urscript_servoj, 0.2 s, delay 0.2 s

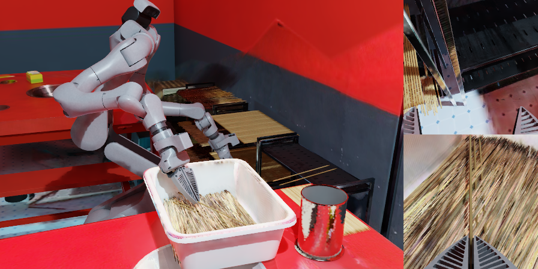R joints -112 -22 73 -134 99 -59 -41, 203 -660 76, 45 -43 -78, -69 -72 0, 3. L joints 68 0 -1 -103 1 54 0, 442 243 -248, 52 2 -85, 2 -100 -2, 119. Base. Head -29 39. Camera 182 -2006 786, 3 94 -34, 100 -3 0
servoj([-1.9533, -0.3815, 1.2677, -2.3302, 1.7302, -1.0303, -0.7235]) # right
rq_move(249) # right
servoj([1.1809, -0.0072, -0.0190, -1.7972, 0.0147, 0.9395, 0.0031]) # left
rq_move(3) # left
set_base([0.000, 0.000, 0.0000])
set_head([-0.5017, 0.6748])

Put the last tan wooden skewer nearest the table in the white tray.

servoj([-1.9548, -0.3898, 1.2633, -2.3228, 1.7302, -1.0303, -0.7247]) # right
rq_move(255) # right
